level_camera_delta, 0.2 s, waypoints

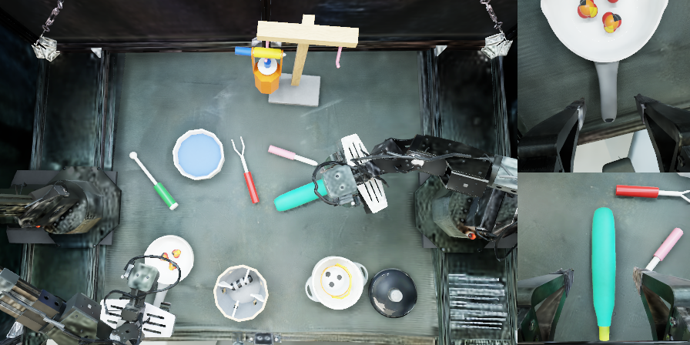R 136 709 53, -50 85 -18, -36 -1 93, 59. L -259 774 -211, 1 100 8, 98 0 -21, 50. Camera 843, -3 99 11, 100 3 0

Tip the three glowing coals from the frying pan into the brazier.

R500500500500500500501 L501516501500500500501
